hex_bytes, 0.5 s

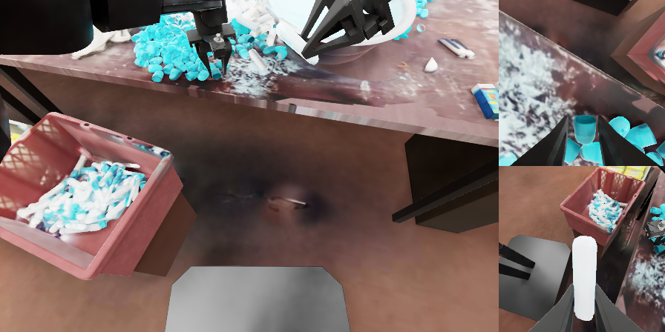R 83 194 310, -72 66 -22, -23 7 97, 19. L -82 365 481, 6 98 -17, -96 0 -30, 31. Base. Camera 384, 0 87 49, 100 0 0

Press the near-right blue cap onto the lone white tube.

7FD7FF802800800800FFF7AA7E181182D7FB7FFB13800800800
